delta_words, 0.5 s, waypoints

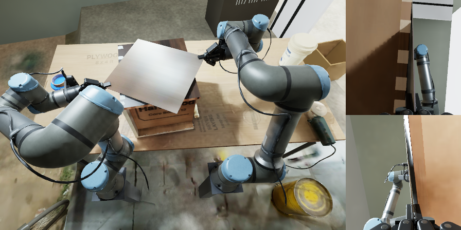R 138 654 680, -96 1 -27, 3 100 -8, 3. L -289 657 513, 93 -1 38, -4 -100 7, 3. Camera 1014, 0 88 48, 100 0 0

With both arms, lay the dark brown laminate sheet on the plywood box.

R down 1 tipaway 0 open 46 L tipnear 1 open 47
